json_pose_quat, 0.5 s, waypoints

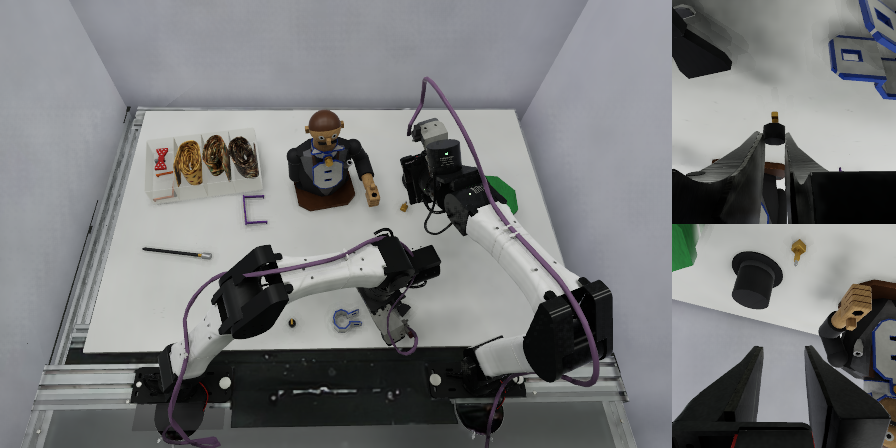R 381 -200 188, 79 10 -60, -25 95 -17, 37. L 203 -73 53, 16 6 -99, -49 87 -2, 15. Camera -170 17 962, 50 -3 -87, -2 -100 3
{"right": {"position": [0.381, -0.200, 0.188], "rotation": [0.446, -0.149, 0.882, -0.020], "gripper": 0.037}, "left": {"position": [0.203, -0.073, 0.053], "rotation": [0.086, -0.251, 0.964, 0.010], "gripper": 0.015}}

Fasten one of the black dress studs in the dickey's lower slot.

{"right": {"position": [0.382, -0.200, 0.189], "rotation": [0.446, -0.150, 0.882, -0.020]}, "left": {"position": [0.238, -0.059, 0.063], "rotation": [0.111, -0.444, 0.882, -0.113], "gripper": 0.000}}
